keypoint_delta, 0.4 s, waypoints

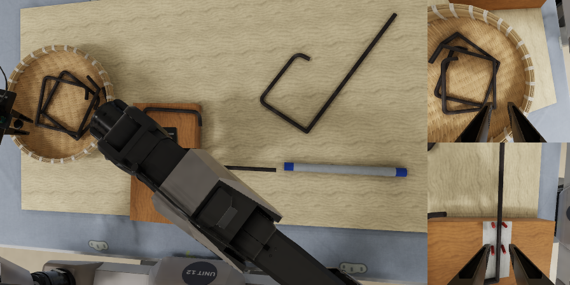R -225 626 -49, -9 98 -18, 1 -18 -98, 25. L -567 600 30, -4 99 -16, -22 -16 -96, 20. Camera 736, -22 98 -1, 98 22 0

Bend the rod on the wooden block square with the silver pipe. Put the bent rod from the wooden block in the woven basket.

R552489490493500511541504507 L500500500499499496501501504
